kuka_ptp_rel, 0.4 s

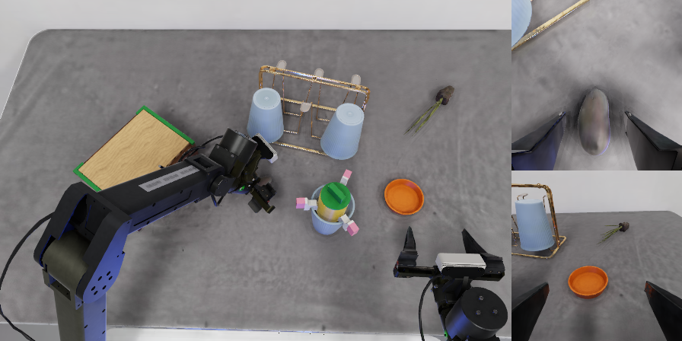R joints 3 2 0 -11 5 2, 240 -311 120, 96 -3 -27, -4 -100 -2, 94. L joints -34 116 74 -18 7 15, 383 17 22, 31 -39 -87, -78 -63 0, 58. Camera 1 -6 864, 44 3 -90, 2 -100 -3

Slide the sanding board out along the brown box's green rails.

L: PTP_REL {A1 0.02, A2 0.00, A3 0.18, A4 -0.13, A5 -0.02, A6 0.16}
L: GRIP(14.6)
